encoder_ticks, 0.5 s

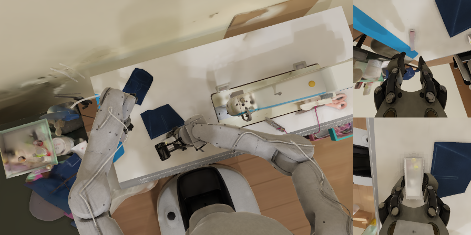R joints -37 -77 13 -75 -51 -38 55, 344 78 22, -8 41 -91, 98 18 0, 47. L joints 6 -71 16 -45 -1 -11 -85, 451 267 80, -30 22 -93, -61 -79 1, 30. Camera 370 56 1132, 6 -2 -100, -28 -96 0
1633,1173,2200,1194,1472,1613,2670,47,2120,1241,2231,1536,2033,1920,1081,30

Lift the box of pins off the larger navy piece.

1632,1171,2200,1196,1470,1612,2670,64,2117,1240,2236,1536,2029,1920,1083,30
